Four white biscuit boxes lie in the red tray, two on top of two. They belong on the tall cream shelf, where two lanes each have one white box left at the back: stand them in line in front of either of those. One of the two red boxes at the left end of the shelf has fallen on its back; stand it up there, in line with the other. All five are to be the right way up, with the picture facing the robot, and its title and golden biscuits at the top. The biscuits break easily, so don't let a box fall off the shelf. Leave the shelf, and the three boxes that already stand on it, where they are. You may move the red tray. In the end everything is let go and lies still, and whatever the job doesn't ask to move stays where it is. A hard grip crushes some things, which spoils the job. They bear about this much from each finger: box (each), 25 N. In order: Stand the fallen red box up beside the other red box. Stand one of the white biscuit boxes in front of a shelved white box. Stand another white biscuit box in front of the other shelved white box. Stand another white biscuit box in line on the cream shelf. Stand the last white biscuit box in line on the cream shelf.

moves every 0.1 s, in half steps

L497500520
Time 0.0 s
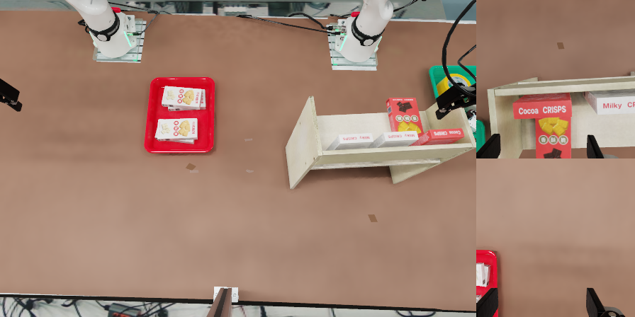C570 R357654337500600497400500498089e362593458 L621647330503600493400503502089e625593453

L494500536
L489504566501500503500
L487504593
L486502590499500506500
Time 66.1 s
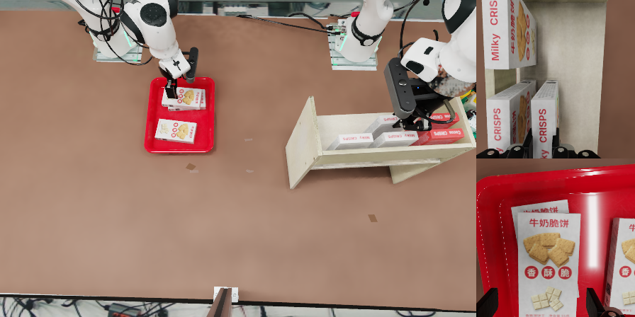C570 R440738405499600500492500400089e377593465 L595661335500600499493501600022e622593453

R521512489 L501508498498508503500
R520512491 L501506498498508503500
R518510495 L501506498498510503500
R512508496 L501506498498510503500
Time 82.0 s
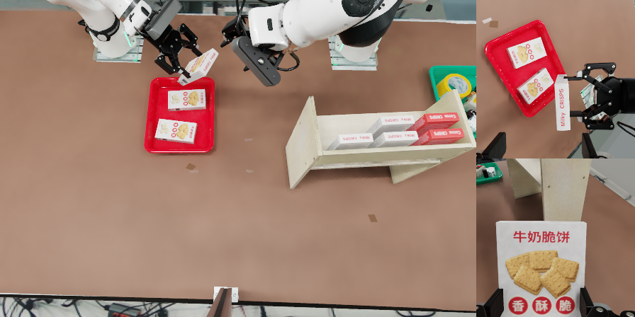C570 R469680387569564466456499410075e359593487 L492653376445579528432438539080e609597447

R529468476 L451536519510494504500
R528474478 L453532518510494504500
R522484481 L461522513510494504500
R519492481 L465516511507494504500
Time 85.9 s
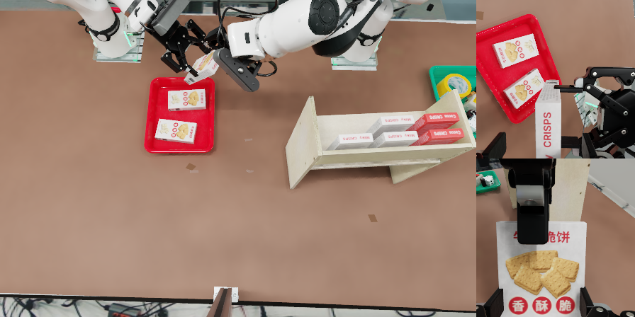C570 R475672382568564465455500411075e362592485 L481663380442576530432435533080e606598444

hold
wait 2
L502498501498500499460
L499496502498500499460
L498494503498500499460
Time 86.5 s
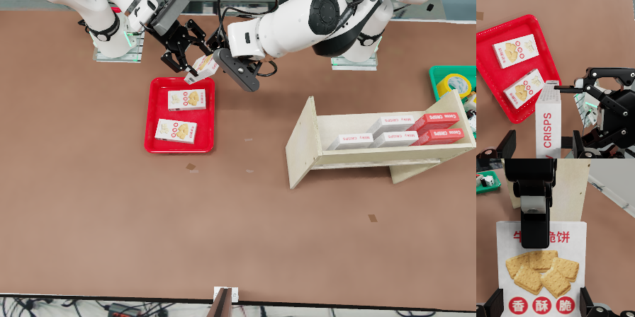C570 R475672382569564465455500411075e362592485 L481663380442576530432435534055e606598444

L495494504498500499460
L497496505498500499474
L497498505498500499484
L497502505
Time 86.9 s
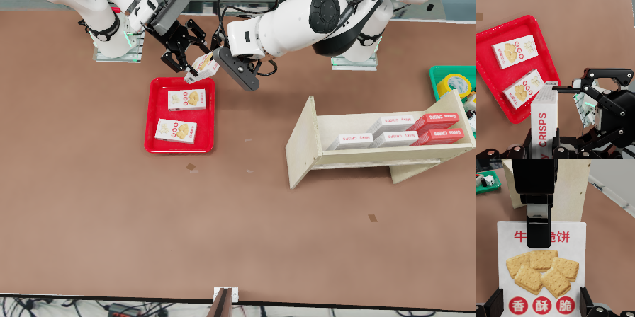C570 R475672382569564465455500411075e362592485 L481662380442576529432435534022e606598444

L497500505
L497500505
L497500505
L497500505
L497502505
L498502503
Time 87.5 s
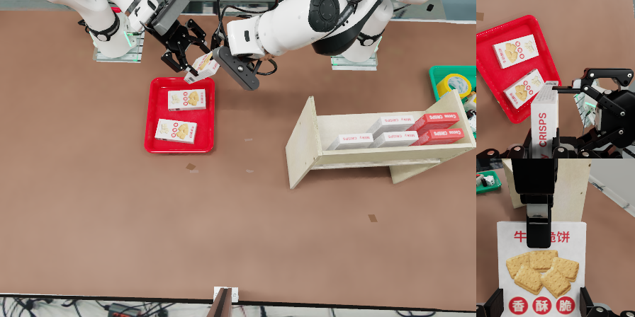C570 R475672383569564465455500411075e362592485 L481662380443576529431436534022e606598444

L498502503
L496502502
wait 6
R502498497500500500514
R502498497500500500514
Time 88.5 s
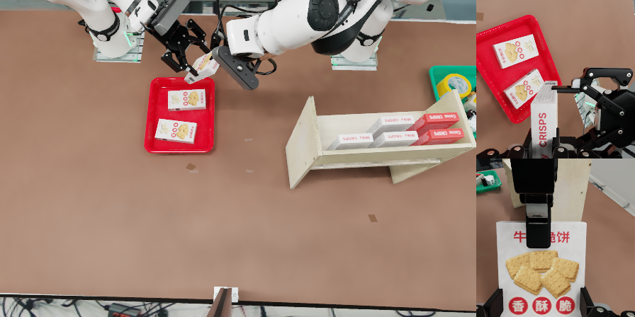C570 R475672383568564465455500411082e362592485 L481662381443577529432436534022e606598444

R502498497500500500513
L503502495
L509502489
L510500487
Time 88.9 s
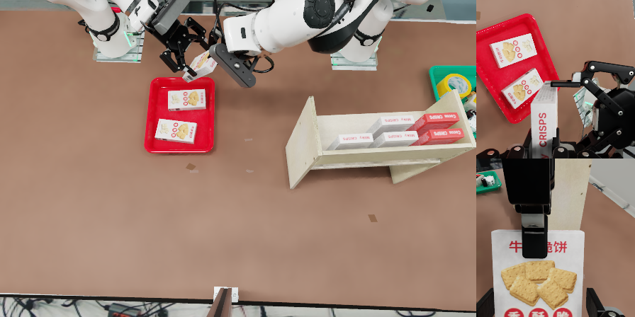C570 R476672383569564465455500411089e362592485 L480662382443577529432436534022e605598444

L509500489
L507498493
L504498498
hold
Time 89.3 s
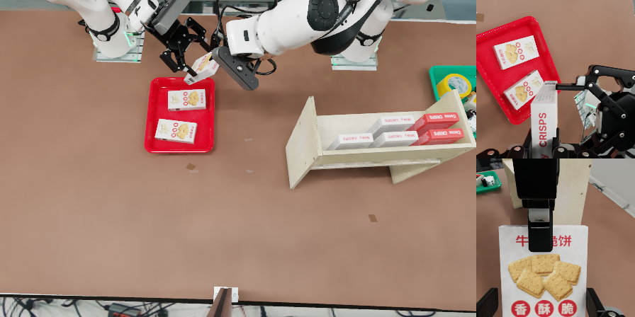C570 R476672383569564465455500411089e362592485 L481662380442577528431436534022e606598444

hold
R489494503
R481486507
R466472517 L510482499498506499500
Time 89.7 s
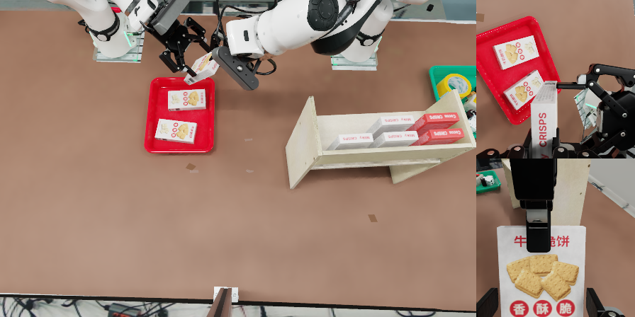C570 R475671382568564465455500411089e361592486 L481662380442577528431436534022e606598444

R451462526 L522464495495510497500
R429468531502498508500 L548452488490520494500
R412482535503496514500 L570446478483528489500
R423494529501498513500 L564456477484524492500
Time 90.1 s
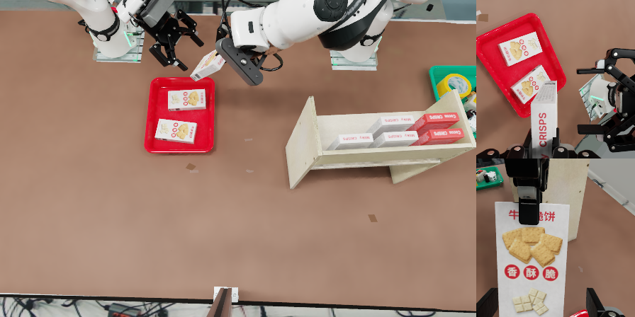C570 R468666384567567467456500410089e358594493 L487657380447579530432439541022e607598445

R433516520503496514500 L571474476482526491500
R448538512505494518500 L578490481480530490500
R459546505505494518500 L575500486481530488500
R464554497506494520500 L583500484480532487500
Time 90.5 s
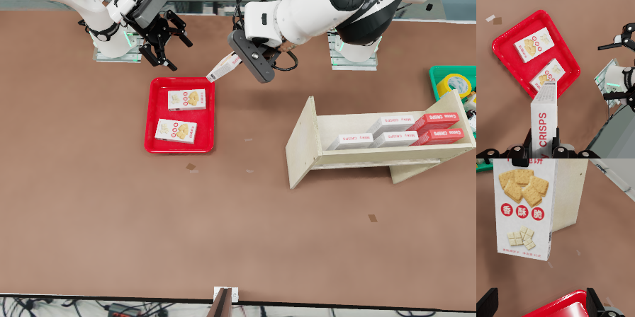C570 R461670385562573470459498409089e357595498 L498655378455584529435446554022e609597447

R469560490506492520500 L591500484478534486500
R476558490507492519500 L585498485479532489500
R481564486506492520500 L589498485479534489500
R484570480508492521500 L596500487480534487500
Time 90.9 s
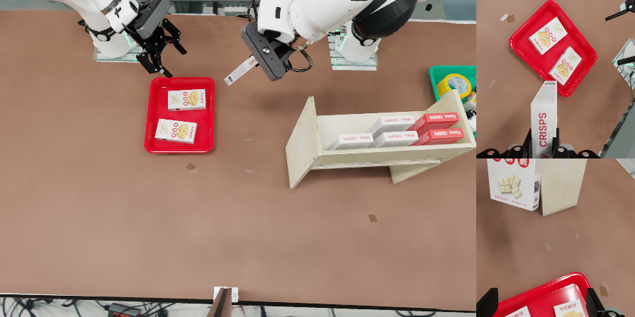C570 R455678384555580474462496407089e359595497 L509655376464589527442456568022e611596449

R490562482507492519500 L587504489481532488500
R491562480509492520500 L593506490480532487500
R495562478509490520500 L599508489478534486500
R499554478507492519500 L591506491480530487500
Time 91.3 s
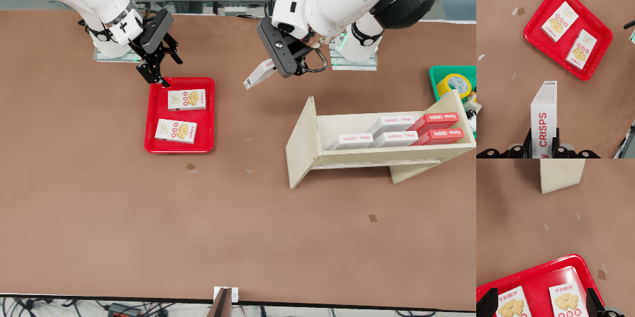C570 R451687382547586479466495406089e362593492 L522655374473593523450466580022e613594452

R499556478507492519500 L597504492480532487500
R498560477509490520500 L602504491478534486500
R501554479508490517500 L594506493480532487500
R499558478510490518500 L597506492480532487500
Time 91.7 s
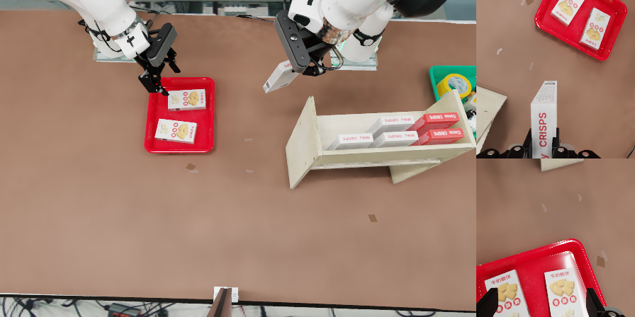C570 R448695380538591483470494405089e366592486 L534656372481597517461476589022e616593457

R498560477510490518500 L601506493478534486500
R501556479510492518500 L592504492480532487500
R501558479510492518500 L595504491480532487500
R501562479510490518500 L599504489478534486500
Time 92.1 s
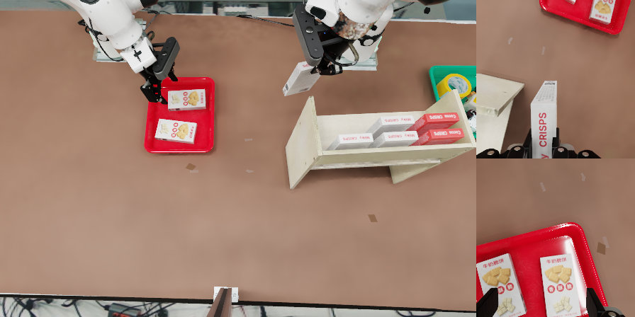C570 R444703378528595487474495404089e369592478 L547656371490599511474486596022e618592463

R503556480509490515500 L590504488480530487500
R503558480509490515500 L587504474479530489500
R503560480511490516500 L587504460477530488500
R504560482511490516500 L582504452479530489500
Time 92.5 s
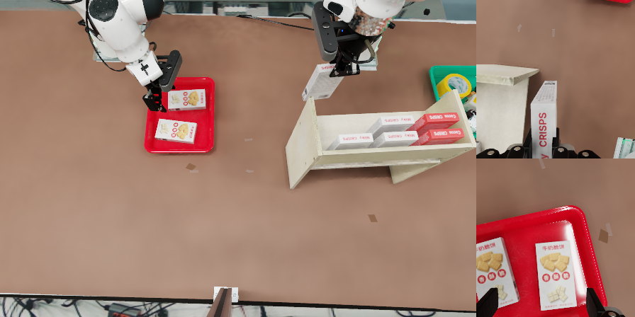C570 R441711375519598491478495403089e372592470 L559657368497600503486496599022e620592469

R506560483509490515500 L563504433484524492500
R506562483509492515500 L543504416489518495500
R507564485510492514500 L528504402490512496500
R512548489508492510500 L514504417495510497500
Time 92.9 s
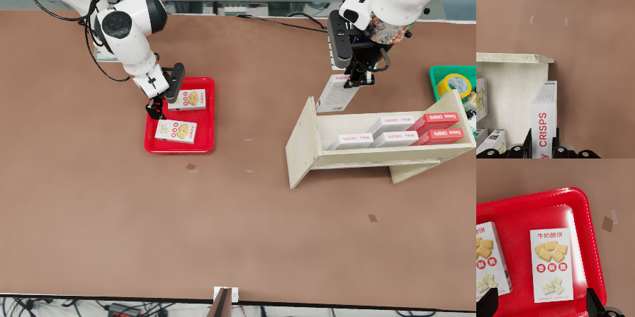C570 R438719373510599494481496402089e374593462 L567657359499600498493502600022e621592468

R514548490509492508500 L505504406497508498500
R512552489508492510500 L499502396498508499500
R509558489507492511500 L500500380498506499500
R514548492507494507500 L499500400499506497500
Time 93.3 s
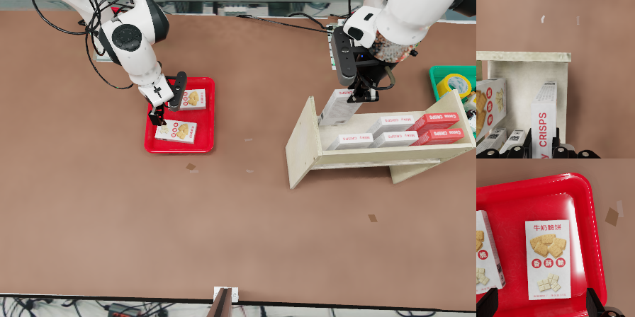C570 R437725371504600496484497401089e375595454 L568658349499600497493503600022e619592459

R514560492508494505500 L499506403499506497500
R513566491507494507500 L499512412499506497500
R513562491506494506500 L500510425499506497500
R518562495506496501500 L500510439499506497500
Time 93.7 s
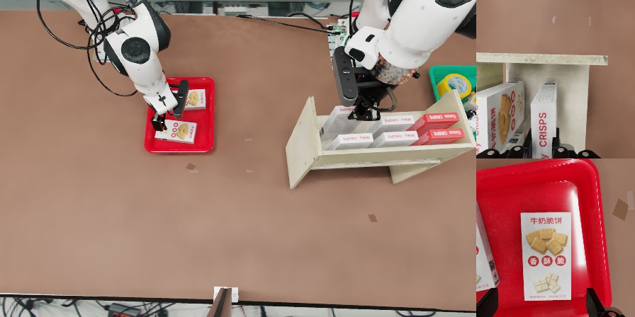C570 R435733371499600499485499401089e377597448 L568660339498600498493502600022e617594450

R522556495 L502510452499506497500
R525552494 L501510461498508496500
R527546495 L502510466498508496500
R528536496 L502506471498506496500
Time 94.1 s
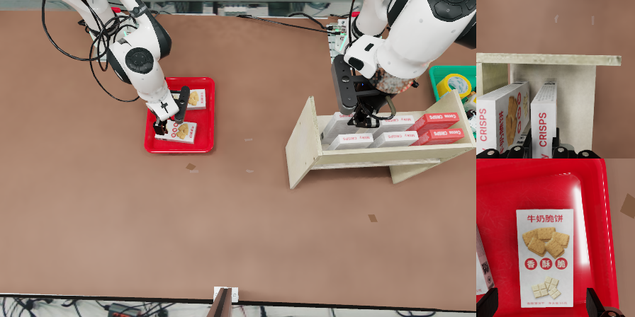C570 R434739371498600501485501401089e378599442 L568662337499600498493502600022e617595447

R527532498 L501506472497506498500
R527528498 L501504472497506498500
R527530498 L501506472497506498500
R527532498 L501508472497506498500
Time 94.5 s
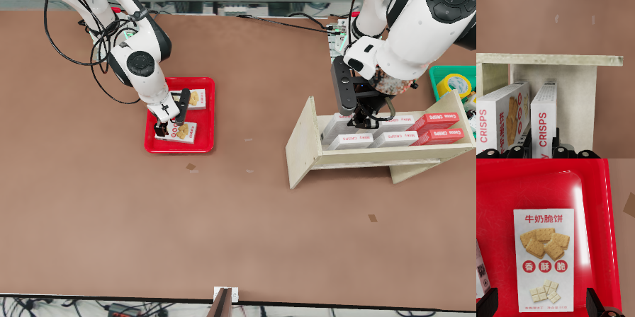C570 R434742370498600501485501401089e378600440 L568662336499600498493502600022e617595447

R529532499 L502508475497506498500
R529526499 L502508475497506498500
R529520499 L503506476497506498500
R529516499 L503506476497506498500
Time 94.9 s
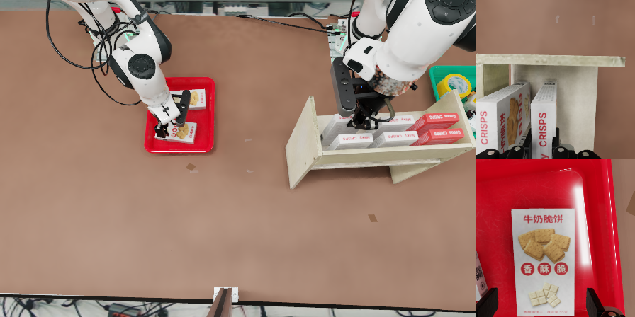C570 R434744370498600501485501401089e378601439 L567663336499600498493502600022e617595447

R529514499 L502506478498506496500
R528512501 L502506478498506496500
R523512500 L501504479
R516510501 L499502483
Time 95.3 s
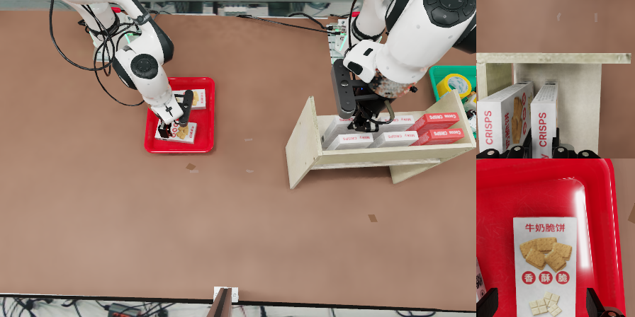C570 R437745370500600501487501401089e379601438 L568663334500600497495503600022e617596446

R507506500 L497502489
L497502493
hold
R498496499
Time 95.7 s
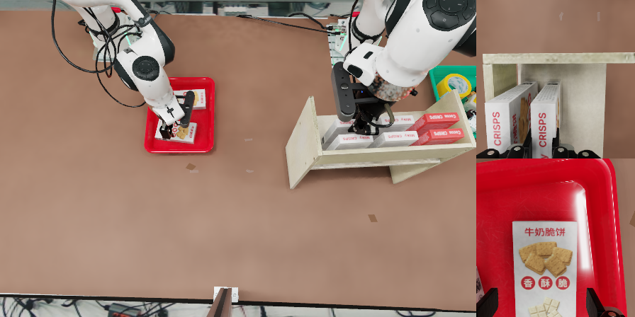C570 R438746370500600501487501401089e379602437 L568663332500600497496503600022e616596444

R497496501 L498502503
R497496501 L499502506
R497496501 L499502506
R497496501 L499502506
R497496501 L499502506
R497496501 L500502504
R497496501 L500502504
R497496501 L500502504
R497496501 L500502504
R497496501 L500502504
R497496501 L500502504
R497496501 L501502506
R497496501 L501502506
R496498502 L501502506
R496498502 L501502506
R496498502 L501502506
R496500502 L500502504
R498500503 L500502504
R497500505 L500502504
R497500505 L501502503
R497500505 L501502503502500501507
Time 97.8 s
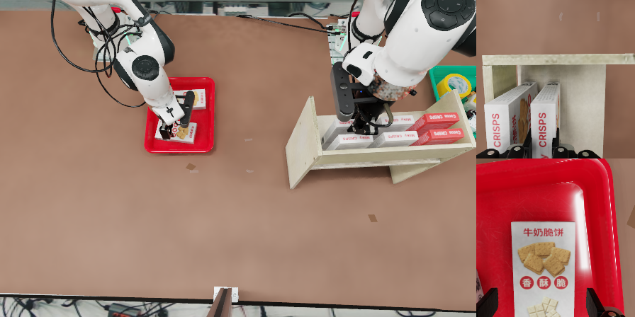C570 R438745370501600500486500401089e379602437 L568663333500600497496503600022e616596444

R497500505 L501502503502500501508
R497500505 L501502503502500501507
R498500503
L502494501
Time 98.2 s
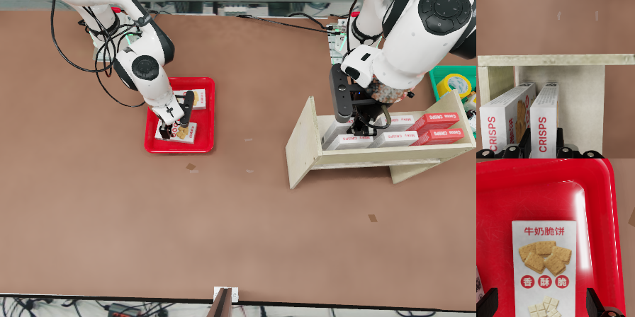C570 R438745370500600501486501401089e379602437 L568664333501600498496502600029e616596444

L502492501
L502492501
L502492501
L501492503
L501492503
R500512500 L501490503
R502522501 L501488503
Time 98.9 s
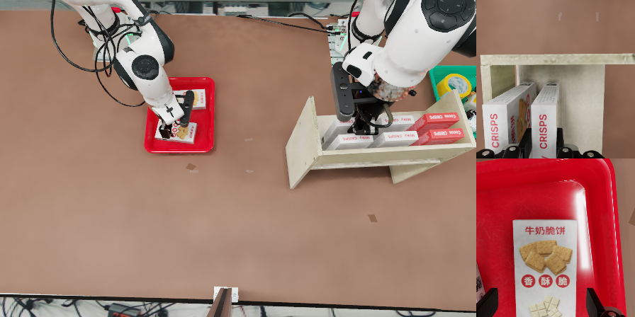C570 R438745370500600501487501401089e379602437 L568663333500600497496503600029e616596444

R503538499 L501486503
R505550496 L500482504
R509560494 L500466504
R514566490 L501452503
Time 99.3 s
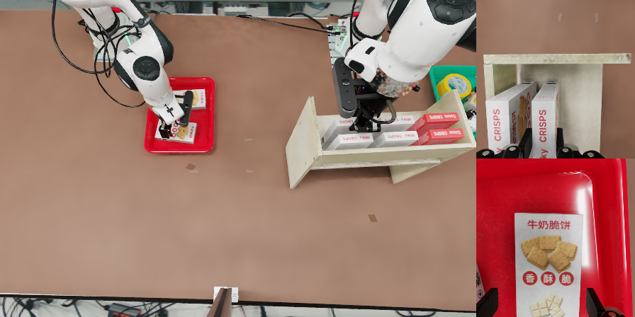C570 R436748371499600501489501401089e380603436 L568660334500600497496503600029e616596445

R516558489 L499458502
R518552490 L498458499
R521544489 L497464498
R522538488 L497468498
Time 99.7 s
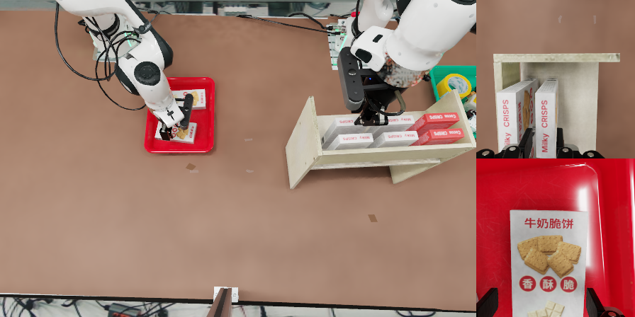C570 R435753372499600502489501401089e380604433 L568653334500600497496503600029e616596445

R522536488 L495472497
R520534487 L496482495
R520534487 L494486494
R520534487 L494488494
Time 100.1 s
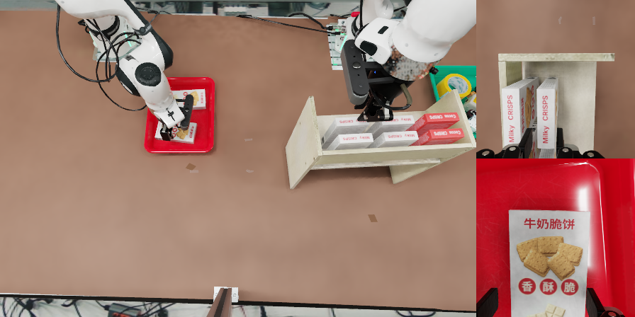C570 R435754372499600501489501401089e380605432 L569649334500600496495504600029e616596445

R520534487 L494486494
R520534487 L493486493
R521532485 L494490491
R521530485 L492496490
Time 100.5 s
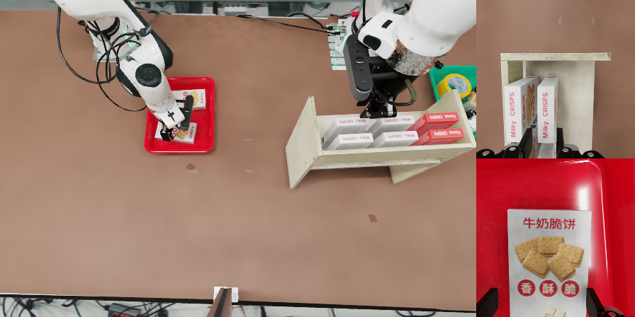C570 R435755372499600501489501401089e381606431 L569647335500600496495504600029e616596445

R523528486 L492502490
R523526486 L492506490
R521526485 L492508490
R520524487 L490508489
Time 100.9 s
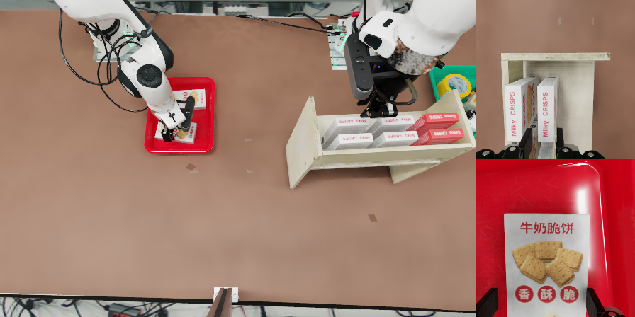C570 R437757371500600501487501401089e382607430 L569646335500600497496503600029e616596445

R514520490 L492506490
R508512491 L494504491
R503502495 L496502495
R499496497
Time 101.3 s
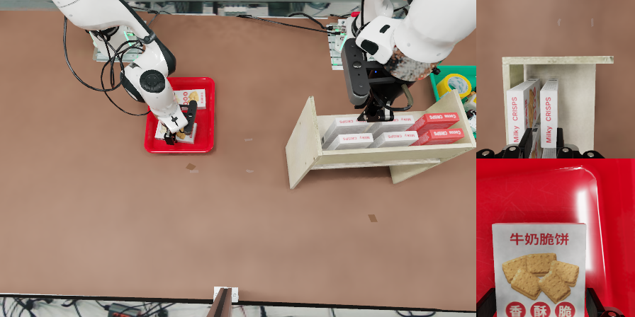C570 R438760370501600501487501401089e383609427 L568648333500600498496502600029e616597442

R497492501
R495492504 L503496502
R495492504 L503498502
R495492504 L503498502
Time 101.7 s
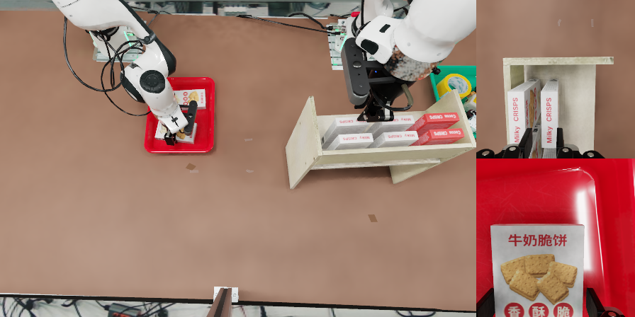C570 R439760370501600501487501401089e383609427 L567647333499600498496502600029e616597442

R495492504 L503500502
R495492504 L503500502
R495492504 L503500502
R497492505 L503500502
R496494507 L503500502
R496496507 L503500502
R495498508 L503500502
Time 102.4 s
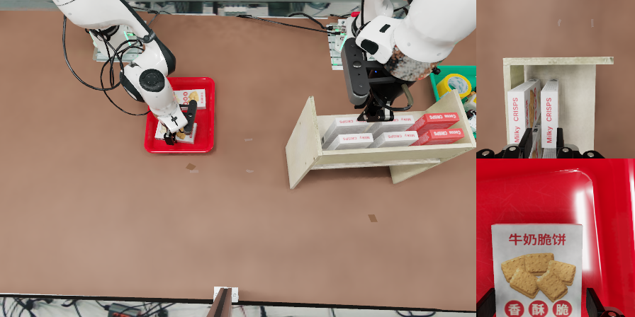C570 R438759370501600500487500401089e383608428 L567647333499600498496502600029e616597442

R496500507 L503500502
R497500505 L503500502
L503500502
L503500502
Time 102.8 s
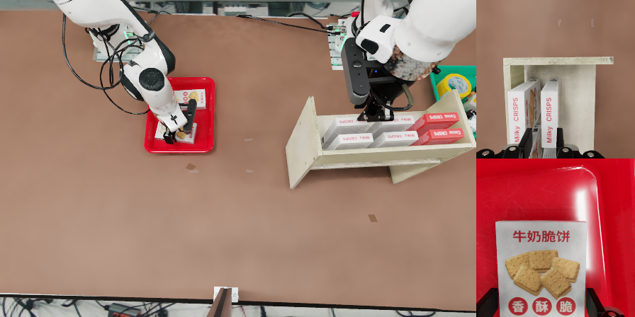C570 R438759370500600500487500401089e383608428 L567647333499600498496502600029e616597442

L503502502
L503502502
L503502502
L503502502
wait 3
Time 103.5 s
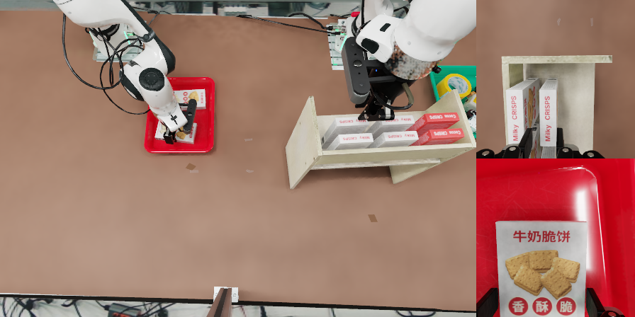C570 R438759370500600500487500401089e383608428 L568647334500600498496502600029e616597443

hold
hold
hold
R503500499500498500486
R503500499500498500486
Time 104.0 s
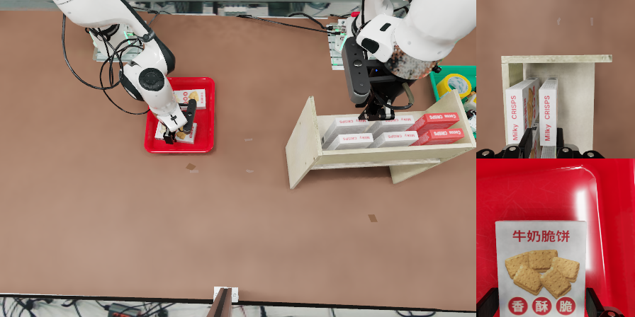C570 R438759370500600500487500401082e382608428 L568647334500600498496502600029e616597443

R503500499500498500487
hold
R500504500
R500504500
R500504500
R500504500
R500504500
R500504500
R501504498
R501504498
R501488498
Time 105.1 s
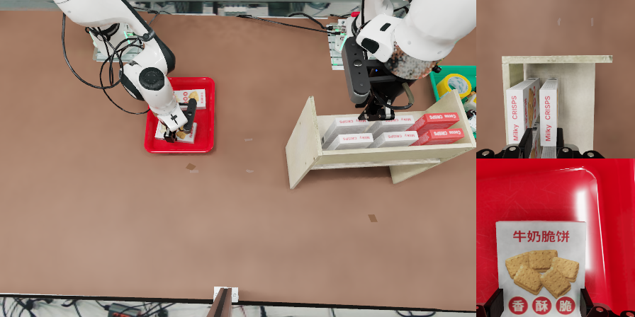C570 R438758371500600500487500401075e382608429 L568647334500600497496503600029e616597443

R501472498
R503444499
R506416499
R512392500
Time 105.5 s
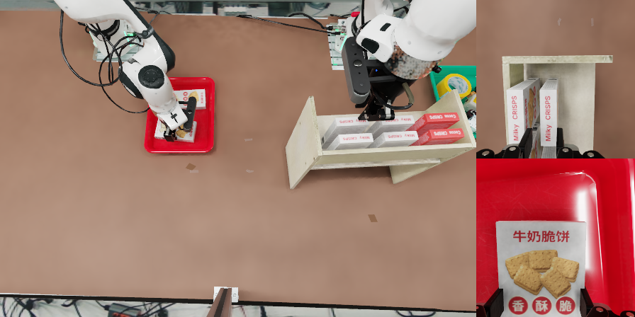C570 R438754370500600501489501401075e381606431 L568647334500600497496503600029e616597443

R518378504
R521388508
R520402510
R514434508
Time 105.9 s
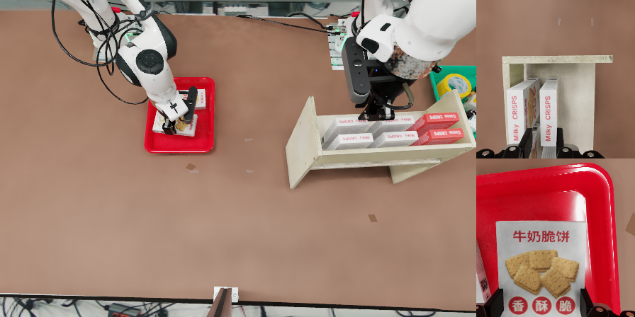C570 R441740371499600499489499401075e379601439 L568647334500600497496503600029e616597443

R508460505
R507480504
R506488506502504497500
R505490503
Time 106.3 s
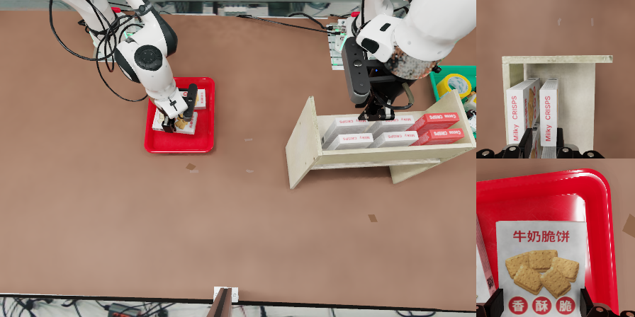C570 R441738371500600500488500401075e379600442 L568647334500600497496503600029e616597443

R503490502
R503490502
R502492501
R502494501
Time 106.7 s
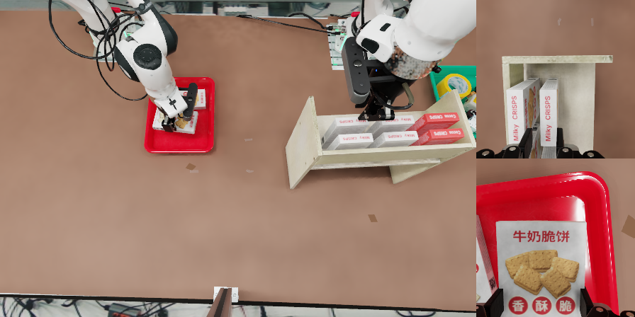C570 R442736371500600500487500401075e379599442 L568647334500600497496503600029e616597443

hold
hold
hold
hold
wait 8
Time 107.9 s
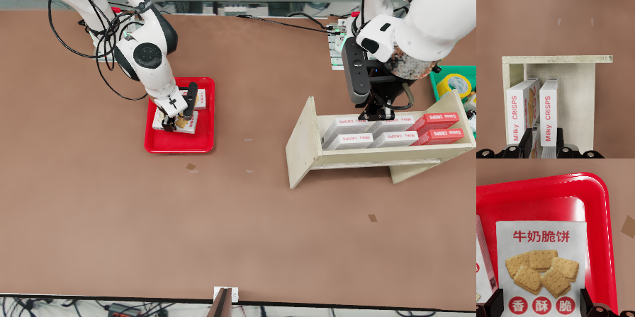C570 R442736371500600500487500401075e379599443 L568647334500600497496503600029e616597443

R504492505500502496500 L486500508503494502540
R508482505499504490500 L472500515507488504540
R517464511495506482500 L446500530514476508540
R520448513490508478500 L424500542520468513537
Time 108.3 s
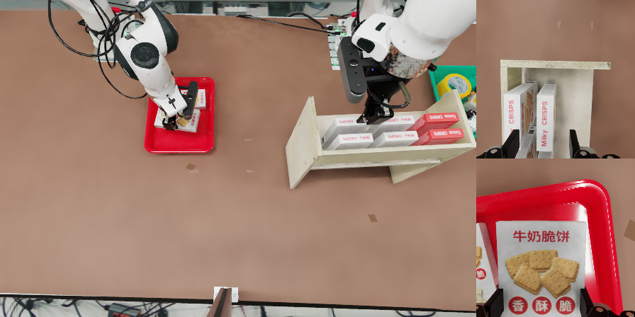C570 R444734373505600501484502401075e378598445 L565647336499600499491501600062e615597443

R519436514486508473500 L407496550525464516524
R515430517485510472500 L399492552527462517512
R504438512484508476500 L412490542524466515500
R503440511483508478500 L412490542525466516500
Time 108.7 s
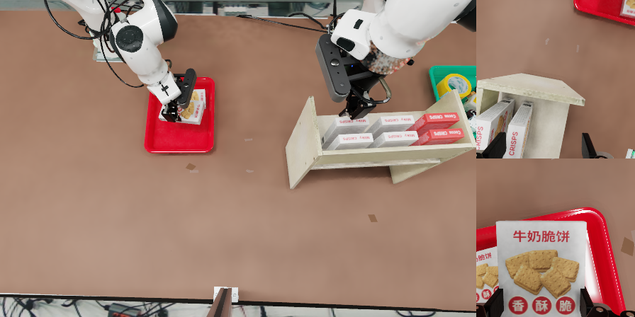C570 R449726376520598497480501402075e377595455 L553648343491599508475491596080e614598441

R505440510483510478500 L409490544527464517500
R506448506487508480500 L418488541524468515500
R509446508485508479500 L414488543525468513500
R514442508484510476500 L411486548526466514500
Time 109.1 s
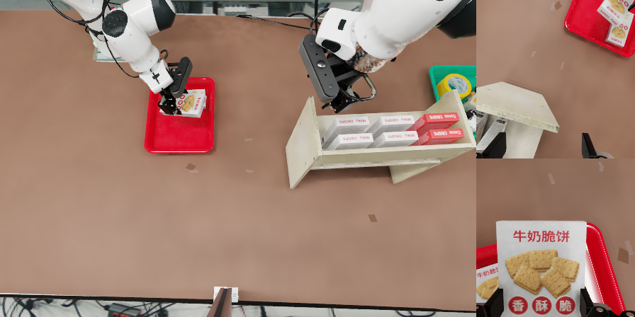C570 R452718378531595492475500403075e375593464 L542648348483597515462480590080e612599439

R512448507485508479500 L419486543525470513500
R511444509485510479500 L416488544526468514500
R511438509486510477500 L412486546526466514500
R507444507487510480500 L418488541524470515500
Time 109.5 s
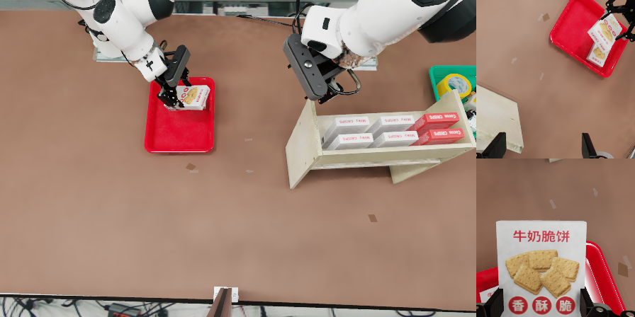C570 R456711381543590487471500404075e373592472 L531647354474594521451468581080e611599439

R507440507485510479500 L414490543524468515500
R509438508486512477500 L409492544525466516500
R507444507487510480500 L419494543522468514500
R509442508488510478500 L415494546524468515500
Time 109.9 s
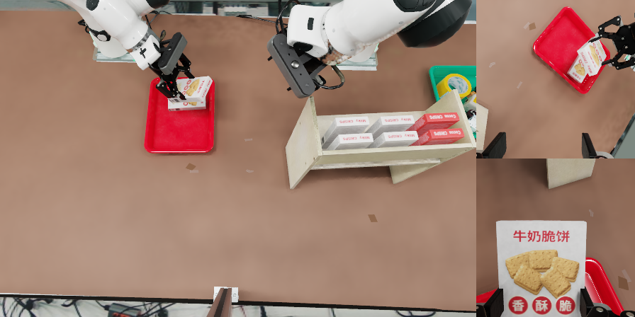C570 R460704383552583481466500406075e370592478 L520647360465590526443457570080e610599439

R510438506486512477500 L412492551524464515500
R507444504487510480500 L424492547523468512500
R508440505487510480500 L425492552523468512500
R513434506488512478500 L422490557525466513500
